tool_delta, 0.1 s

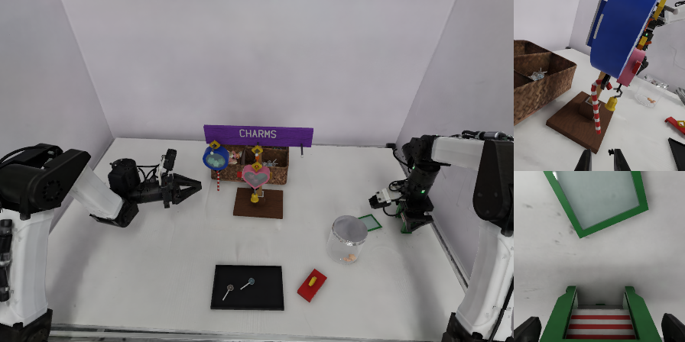R 440 644 539, 8 100 0, 7 0 100, 93. L -156 574 576, 97 4 25, 25 -34 -91, 16. Camera 691, 1 67 75, 100 -2 0

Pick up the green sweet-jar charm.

R499501499500500501499 L500500500500500500500
